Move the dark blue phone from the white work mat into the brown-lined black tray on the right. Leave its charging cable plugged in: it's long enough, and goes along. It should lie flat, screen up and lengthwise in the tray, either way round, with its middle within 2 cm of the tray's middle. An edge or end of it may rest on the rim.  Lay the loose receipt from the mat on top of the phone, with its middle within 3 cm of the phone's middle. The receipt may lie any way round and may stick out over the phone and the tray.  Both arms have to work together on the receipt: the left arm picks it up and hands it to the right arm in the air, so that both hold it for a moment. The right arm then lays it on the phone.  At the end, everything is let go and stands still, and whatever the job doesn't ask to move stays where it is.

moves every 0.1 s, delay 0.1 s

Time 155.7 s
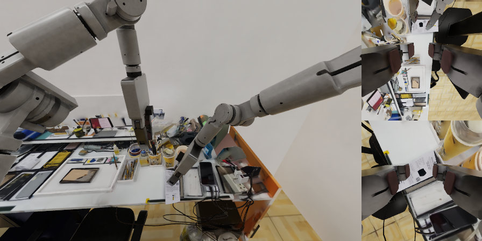C529 R490641358459590517541501591078e589495300 L461586357502600501502501400049e405514313 E500530

R509493492500499501500
R508492493500499502500
R509491493501499502500
R509492492
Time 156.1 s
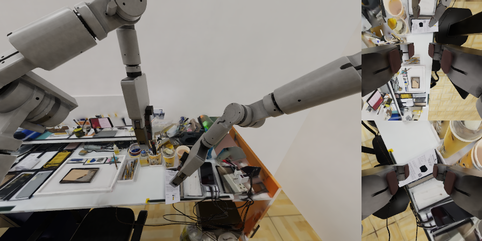C529 R494638354457589517539501592077e596492298 L461586357502600501502501400049e405514313 E500530

R509492492500499501500
R509492492500499502500
R508492493
R508492493501500501500
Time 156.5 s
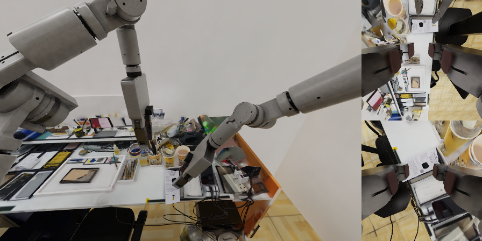C529 R497635351455588517539502592077e603490296 L461586357502600501502501400049e405514313 E500530

R509492493501499502500
R509493492
R508492492501500502500
R509492492
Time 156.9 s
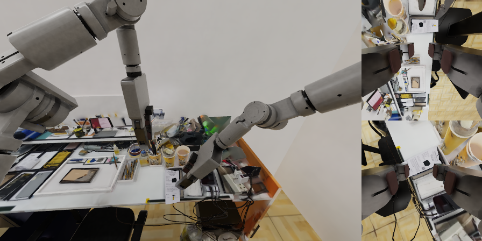C529 R501632347453586518538501593077e609489293 L461586357502600501502501400049e405514313 E500530

R509492492500499501500
R505495497
R501498501
hold
